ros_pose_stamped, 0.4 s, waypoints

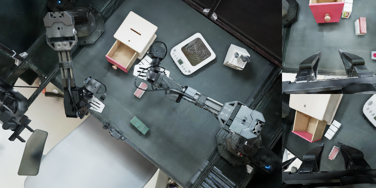R -16 69 119, 18 42 -89, 48 -83 -30, 42. L -215 185 76, 60 9 -79, 10 -99 -3, 56. Camera -243 -85 1218, 12 9 -99, 61 -79 0
right_pose: {position: {x: -0.0155, y: 0.0687, z: 0.1186}, orientation: {x: -0.945, y: -0.225, z: -0.143, w: 0.191}}
right_gripper: {position: 0.0415}
left_pose: {position: {x: -0.2147, y: 0.1847, z: 0.0762}, orientation: {x: -0.946, y: -0.045, z: -0.321, w: 0.031}}
left_gripper: {position: 0.0557}

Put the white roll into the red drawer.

right_pose: {position: {x: -0.0154, y: 0.0699, z: 0.1019}, orientation: {x: -0.958, y: -0.038, z: -0.198, w: 0.203}}
right_gripper: {position: 0.0419}
left_pose: {position: {x: -0.2221, y: 0.1854, z: 0.0818}, orientation: {x: -0.948, y: -0.043, z: -0.313, w: 0.026}}
left_gripper: {position: 0.0562}
